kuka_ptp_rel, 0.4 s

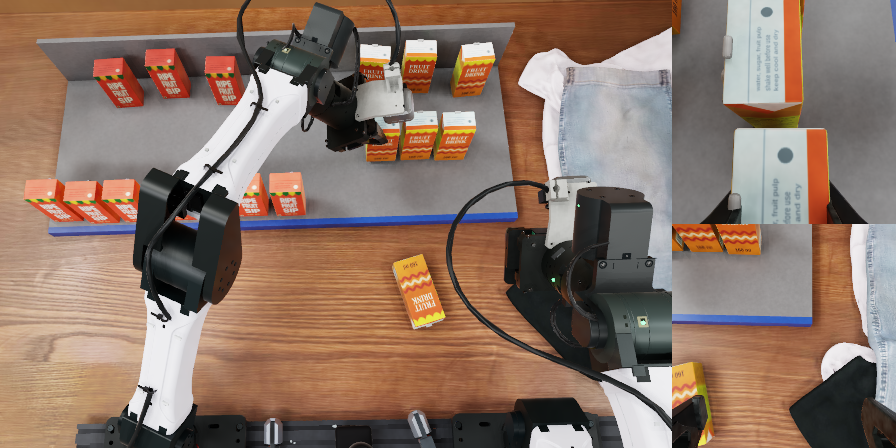R joints 1 51 51 -55 0 0, 240 -242 209, 56 1 -83, 2 -100 0, 68. L joints -25 135 118 -54 32 59, 445 -54 109, 3 -61 -79, -100 -2 -2, 29. Camera 38 2 901, 31 1 -95, -1 -100 -2

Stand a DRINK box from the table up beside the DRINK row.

R: GRIP(68.7)
L: PTP_REL {A1 0.04, A2 1.30, A3 0.35, A4 -0.34, A5 0.09, A6 0.00}
L: GRIP(22.2)
